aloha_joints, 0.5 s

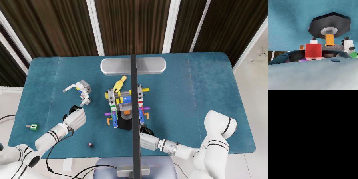R joints 61 -83 -24 -108 -86 77 -101, 324 -64 162, 72 4 -69, -5 100 0, 27, tips -9 98 120, -26 120 148, -24 69 86, -40 74 74, -55 78 62. L joints -55 -33 14 -123 84 50 76, 392 287 256, 62 46 -63, 39 -89 -26, 40, tips -12 91 125, 3 126 151, 10 72 83, 28 75 80, 45 79 71. Camera -43 0 1238, 49 -2 -87, -6 -100 -1
[-0.962, -0.571, 0.239, -2.152, 1.466, 0.881, 1.324, 0.37, -0.012, 0.091, 0.125, 0.003, 0.126, 0.151, 0.010, 0.072, 0.083, 0.028, 0.075, 0.080, 0.045, 0.079, 0.071, 1.072, -1.456, -0.412, -1.891, -1.500, 1.348, -1.765, 0.26, -0.009, 0.098, 0.120, -0.026, 0.120, 0.148, -0.024, 0.069, 0.086, -0.040, 0.074, 0.074, -0.055, 0.078, 0.062]

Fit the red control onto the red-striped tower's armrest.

[-0.962, -0.571, 0.240, -2.152, 1.466, 0.881, 1.324, 0.43, -0.012, 0.091, 0.125, 0.003, 0.126, 0.151, 0.010, 0.072, 0.083, 0.028, 0.075, 0.080, 0.045, 0.079, 0.071, 1.098, -1.450, -0.391, -1.845, -1.479, 1.333, -1.707, 0.00, -0.009, 0.098, 0.120, -0.026, 0.120, 0.148, -0.024, 0.069, 0.086, -0.040, 0.074, 0.074, -0.055, 0.078, 0.062]
